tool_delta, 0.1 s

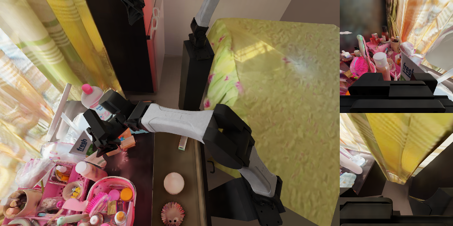R -167 486 729, -71 69 -16, -22 0 98, 74. L -245 605 175, -74 36 -57, -61 -3 79, 23. Camera 714, 0 88 47, 100 0 0

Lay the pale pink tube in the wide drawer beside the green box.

R500500500 L492499504499498501499
